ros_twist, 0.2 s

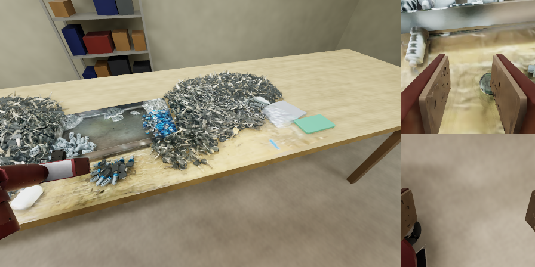R 339 -412 -437, 14 -1 -99, 4 -100 2, 74. L 744 377 26, 65 16 -74, 24 -97 -1, 25. Base. Camera 431 2 452, 74 0 -67, 0 -100 0

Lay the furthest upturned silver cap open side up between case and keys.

right_twist: {linear: {x: 0.000, y: 0.000, z: 0.000}, angular: {x: 0.00, y: 0.00, z: 0.00}}
right_gripper: {position: 0.074}
left_twist: {linear: {x: 0.010, y: -0.009, z: 0.004}, angular: {x: -0.04, y: 0.20, z: 0.00}}
left_gripper: {position: 0.025}
cmd_vel: {linear: {x: 0.000, y: 0.000}, angular: {z: 0.00}}
